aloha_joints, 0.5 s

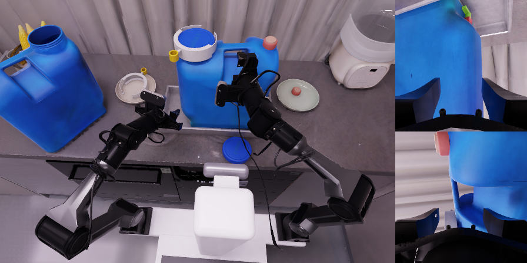R joints 53 83 -90 -64 46 -23, 363 -54 384, 97 19 -15, -16 3 -99, 71. L joints -24 60 -56 -2 32 2, 301 164 243, 79 -36 -50, 41 91 0, 53. Camera -155 43 857, 52 3 -85, 4 -100 -1
[-0.412, 1.050, -0.981, -0.037, 0.552, 0.035, 0.62, 0.925, 1.457, -1.576, -1.113, 0.799, -0.394, 0.83]

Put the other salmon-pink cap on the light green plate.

[-0.412, 1.050, -0.981, -0.037, 0.552, 0.035, 0.62, 0.795, 1.358, -1.713, -0.720, 0.885, -0.272, 0.84]
